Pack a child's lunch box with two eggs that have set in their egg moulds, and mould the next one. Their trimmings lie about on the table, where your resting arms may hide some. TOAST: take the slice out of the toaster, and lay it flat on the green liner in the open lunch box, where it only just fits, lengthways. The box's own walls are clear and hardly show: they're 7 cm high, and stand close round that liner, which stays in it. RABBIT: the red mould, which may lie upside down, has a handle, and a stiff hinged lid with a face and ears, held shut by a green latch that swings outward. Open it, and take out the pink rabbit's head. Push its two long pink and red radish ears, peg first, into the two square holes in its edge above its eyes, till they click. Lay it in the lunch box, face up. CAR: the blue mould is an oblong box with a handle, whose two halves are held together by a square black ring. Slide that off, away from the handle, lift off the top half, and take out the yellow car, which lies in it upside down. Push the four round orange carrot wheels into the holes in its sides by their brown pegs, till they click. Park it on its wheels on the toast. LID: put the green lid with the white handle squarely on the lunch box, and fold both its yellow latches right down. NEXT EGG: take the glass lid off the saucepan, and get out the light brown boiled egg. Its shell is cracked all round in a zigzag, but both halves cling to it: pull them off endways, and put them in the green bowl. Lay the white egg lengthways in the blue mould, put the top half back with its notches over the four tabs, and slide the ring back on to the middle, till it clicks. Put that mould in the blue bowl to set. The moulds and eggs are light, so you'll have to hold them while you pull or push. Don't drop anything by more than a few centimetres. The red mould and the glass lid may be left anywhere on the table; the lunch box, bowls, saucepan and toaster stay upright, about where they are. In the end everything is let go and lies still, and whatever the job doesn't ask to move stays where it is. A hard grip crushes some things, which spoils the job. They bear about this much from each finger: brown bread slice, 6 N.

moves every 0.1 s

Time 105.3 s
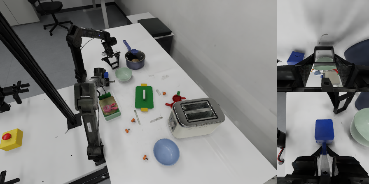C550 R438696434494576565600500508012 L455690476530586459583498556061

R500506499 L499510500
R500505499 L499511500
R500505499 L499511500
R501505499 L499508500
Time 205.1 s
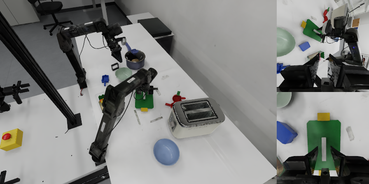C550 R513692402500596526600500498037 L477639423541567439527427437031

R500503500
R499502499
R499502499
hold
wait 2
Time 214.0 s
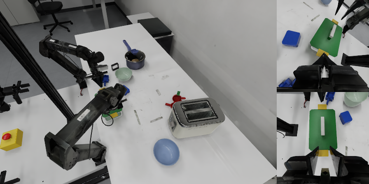C550 R464671360480588543590499544033 L442676404532572438438466429000

R502507487506498504500
R503507487505499504500
R502505490505498503500
R501503492504498502500
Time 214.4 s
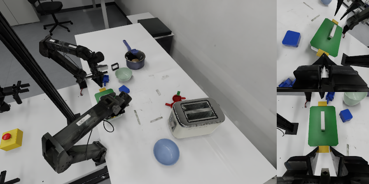C550 R466674356477585547590500544033 L442676404532572438438466429000

R499502493504499502500
R499502494503499503500
R499502494503499503500
R499503494503499503500
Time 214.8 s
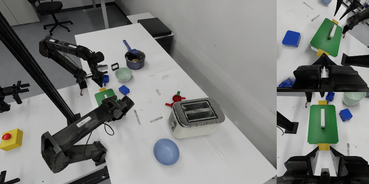C550 R467676354476583550590500545033 L442676404532572438438466429000

R498502494503499502500
R498500497
R497498499
R497498499
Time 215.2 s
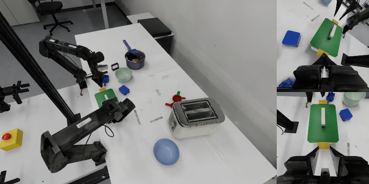C550 R468677353475582551589499545033 L442676404532572438438466429000

R496498499
R496498499
R496498499
R497499499
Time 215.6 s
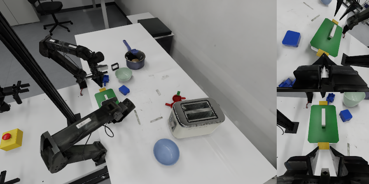C550 R467676353475582552589499545033 L442676404532572438438466429000

R498499499
hold
hold
hold
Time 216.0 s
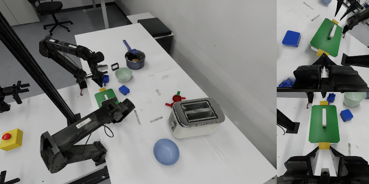C550 R467676352474582552589500545033 L442676404532572438438466429000

hold
R500500500500501500467
R500500500500501500467
R500505501499500501480 L500505499499500501500
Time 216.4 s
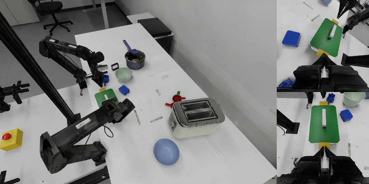C550 R467676352474582552589500545000 L442676404532572438438466429000

R500511501499500502500 L500510499498500503500
R500514501 L499513500
R501513500500501501500 L499512499
R501508501 L499506499
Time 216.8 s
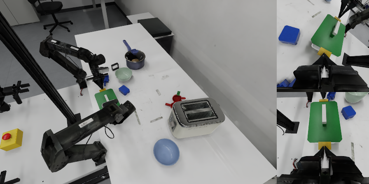C550 R467681352472581551590503544000 L442681404530572438440463429000

R501508502 L500505497
R500509502 L500506497
R500509502 L500507496
R500506502 L500504497
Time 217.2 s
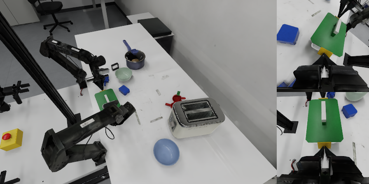C550 R466683353472581551590503544000 L442683404530572437440463429000

R499505503 L501503496
R499505505 L502504495
R498506506 L502505494
R499505505 L502503495
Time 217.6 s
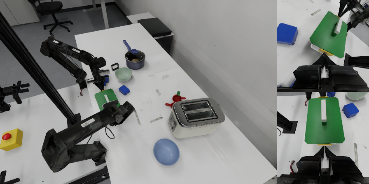C550 R466685354472582551590503544000 L442685403530572437440463429000

R500503503 L501501497
R500500503 L501498497
R500500503 L501498497
R500500503 L501498497
R500500503 L501497497
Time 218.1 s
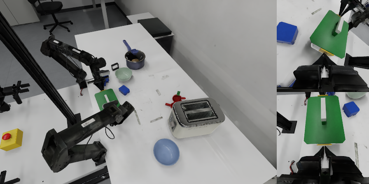C550 R466686354473582550590503543000 L442686403530572438440463429000

R500499503 L501497497
R500499503 L501498498
R500499502 L501498498
R505489491 L496487510499501499540
R511479480 L490477521499501499540
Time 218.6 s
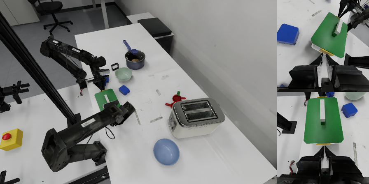C550 R468683353473581552590502543000 L443683405532571437440464429020

R508483481 L496477529503499500540
R499495487497498500500 L503486531506497503540
R497501494497498500500 L511488532508495502538
R499501495 L505494521506497502523
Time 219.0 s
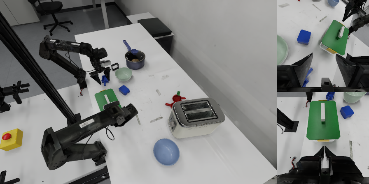C550 R469680350473581553590501545000 L446675415536573442443468424077

R500501495 L506496522505498502508
R500501495 L509495528505497503500
R500501496 L513491533506497502500
R501501497 L506495521504499502500
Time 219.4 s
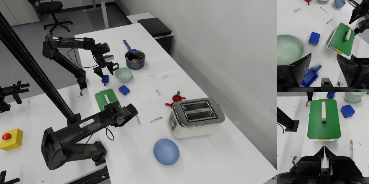C550 R468680349472581551589502545000 L452672425539576447446472421081

L505497521504499502500
L509495527504497503500
L514492533505497503500
L506497522504498503500
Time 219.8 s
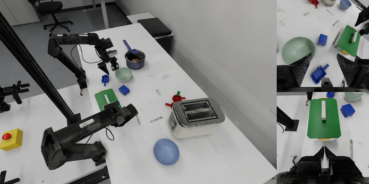C550 R469680349473582551589502545000 L458669434541578452449476418081

L505498521504499503500
L508495526504498503500
L513494533504497502500
L505497521503498503500
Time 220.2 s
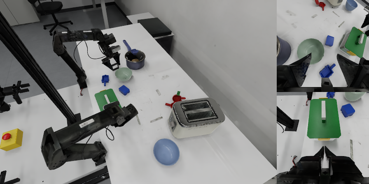C550 R469680349473582551589502545000 L464666444543579457451480415081

L505498521503498504500
L509496526503498504500
L513495533504497503500
L505498520502498503500
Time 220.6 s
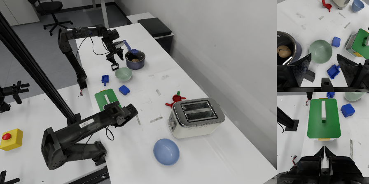C550 R469680349473582551589502545000 L470663454544581461454483413081

L505498520502498503500
L509497525502498504500
L513497533504497503500
L504500520502498504500
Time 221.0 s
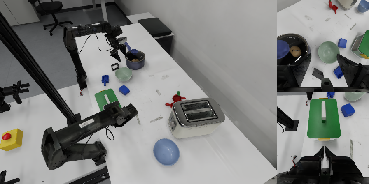C550 R469680349473582551589502545000 L476661463546582466457487411081

L504499520502498504500
L509498525502497504500
L513498533504496503500
L505501520502497504500
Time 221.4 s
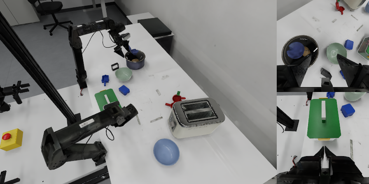C550 R469680349473582551589502545000 L482659473548583471460491409081

L505501520502497504500
L509500526502497504500
L511501531503496504500
L504503521502497504500
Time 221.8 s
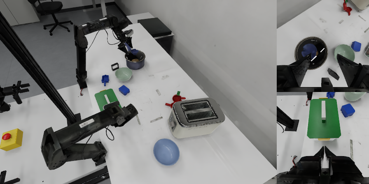C550 R469680349473582551589502545000 L488657483549584476463495407081

L502504516502497504500
L502504515502496504500
L502506516502496504500
L501506514502496504500
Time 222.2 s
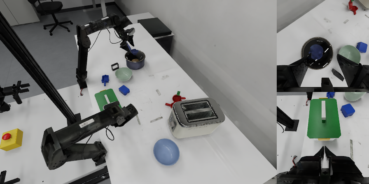C550 R469680349473582551589502545000 L491657488549585481466499406081

L500505512501497504500
L499505510501497504500
L498506508500497504500
L498506507500497504500
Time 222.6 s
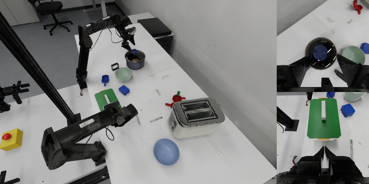C550 R469680349473582551589502545000 L493657491550585484468501405081

L498506508500497504500
L498506508500497503500
L496506505500498504500
L495506503499498504500
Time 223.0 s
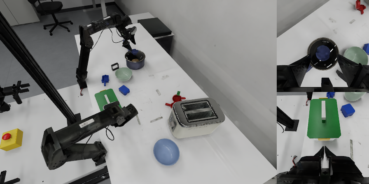C550 R469680349473582551589502545000 L494657493550585486469503405081

L494506502499498504500
L494506500499499504500
L494506500499499504500
L494506500499499504500
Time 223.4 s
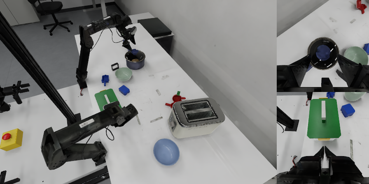C550 R469680349473582551589502545000 L494657493549586487470502405081

L495505500499499503500
L497504500
L498502501
hold
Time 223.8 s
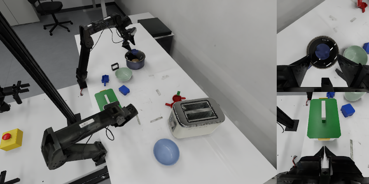C550 R469680349473582551589502545000 L493659493548587486470501404081

hold
hold
hold
L504507500
L507514500499500499500
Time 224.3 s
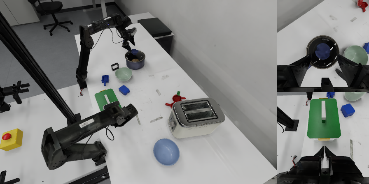C550 R469680349473582551589502545000 L493660494547587486471501404081

L509516500
L509512500
L507507499
L506506499
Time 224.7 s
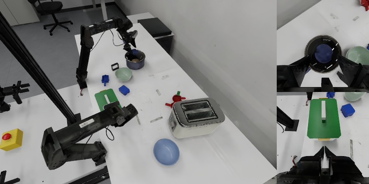C550 R469680349473582551589502545000 L495665494548587486471500404081

L506506498
L506507498
L506507498
L506507498
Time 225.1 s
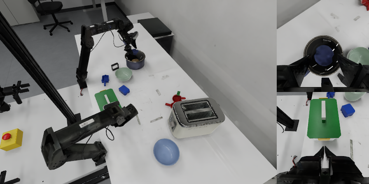C550 R469680349473582551589502545000 L496667493548587486471500404081

L505505498
L504503499
L502501500
hold
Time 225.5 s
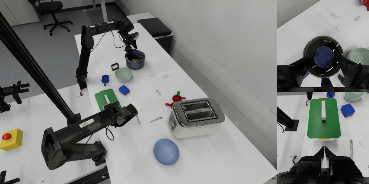C550 R469680349473582551589502545000 L497668493548586486471500404081

hold
hold
hold
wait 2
L500500500500501500460
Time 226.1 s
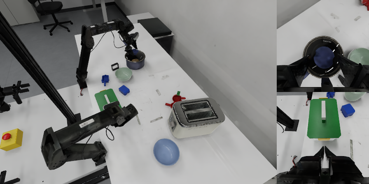C550 R469680349473582551589502545000 L497668493548586486471500404074

L500500500500501500460
L500500500500500500460
L500500500500500500460
L500483498500500500460
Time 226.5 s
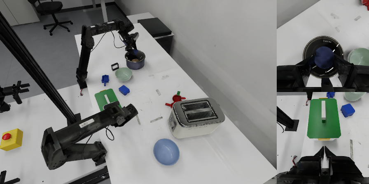C550 R469680349473582551589502545000 L497668493548587485471500404059

L500467496500500500460
L506465483
L511474470
L514483463
